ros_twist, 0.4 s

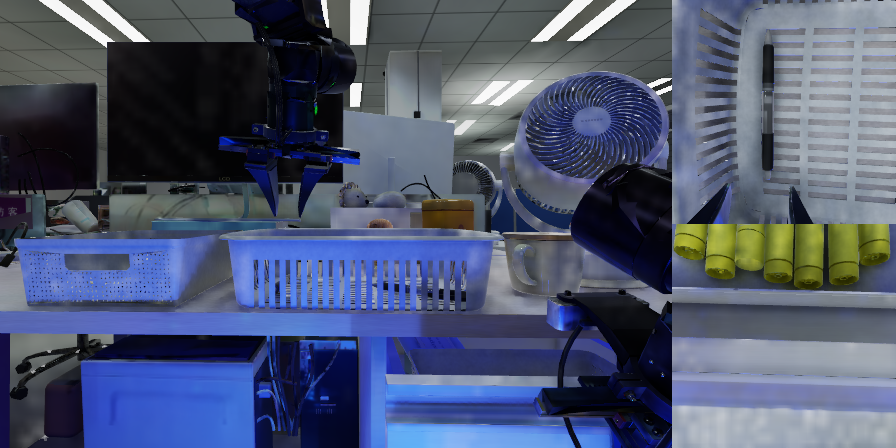R 243 -222 -82, 50 0 -87, 0 -100 0, 0. L 450 55 114, 35 10 -93, -4 -99 -12, 29. Camera -31 -9 103, 100 1 -2, 1 -100 0

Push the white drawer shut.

right_twist: {linear: {x: 0.125, y: -0.004, z: -0.005}, angular: {x: -0.03, y: -0.62, z: 0.00}}
right_gripper: {position: 0.000}
left_twist: {linear: {x: 0.000, y: 0.000, z: 0.000}, angular: {x: 0.00, y: 0.00, z: 0.00}}
left_gripper: {position: 0.030}
